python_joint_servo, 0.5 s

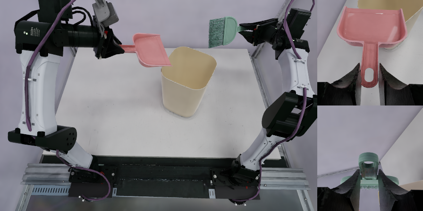R joints -15 109 108 -22 -34 74, 540 -326 342, 89 34 -31, -28 -16 -95, 24. L joints -8 95 132 -74 49 42, 326 147 432, 42 -81 -40, -91 -37 -20, 27. Camera -122 13 835, 50 2 -87, 2 -100 -1
right.servo_j([-0.260, 1.895, 1.887, -0.385, -0.596, 1.297])
right.gripper.move(0.024)
left.servo_j([-0.136, 1.653, 2.299, -1.295, 0.848, 0.728])
left.gripper.move(0.027)

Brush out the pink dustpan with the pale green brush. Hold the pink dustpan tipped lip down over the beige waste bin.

right.servo_j([-0.258, 1.805, 1.774, 0.027, -0.781, 1.267])
right.gripper.move(0.000)
left.servo_j([-0.302, 1.774, 2.465, -1.377, 0.759, 0.824])
left.gripper.move(0.000)
